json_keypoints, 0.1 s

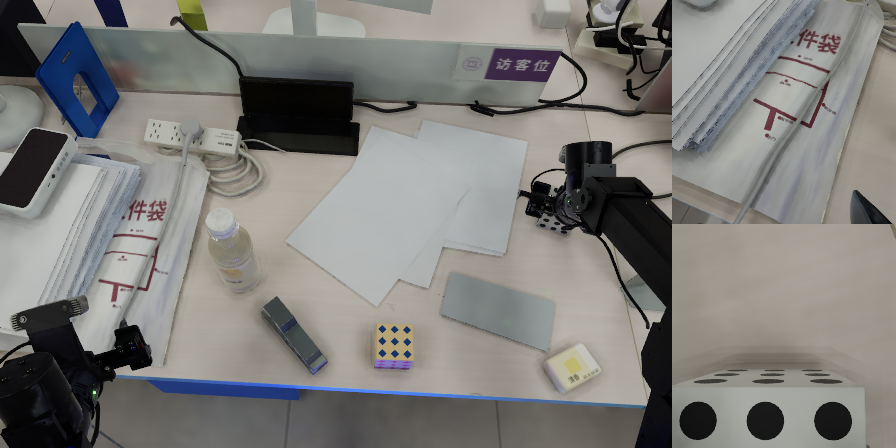R 538 -317 27, 45 -15 -88, -29 -96 1, 56. L 230 388 167, 77 28 -58, 35 -94 1, 87. Camera 43 53 842, 48 3 -88, 5 -100 0
{"right": {"points": [483.7, -299.0, 132.6, 548.9, -280.3, 26.6, 526.7, -352.8, 27.3]}, "left": {"points": [138.2, 354.2, 237.0, 248.5, 337.5, 167.7, 211.7, 437.6, 167.0]}}

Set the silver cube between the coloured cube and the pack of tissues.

{"right": {"points": [475.6, -294.3, 163.7, 538.5, -280.8, 57.5, 520.3, -342.1, 58.1]}, "left": {"points": [138.3, 354.2, 237.0, 248.6, 337.2, 167.7, 211.7, 437.8, 167.0]}}
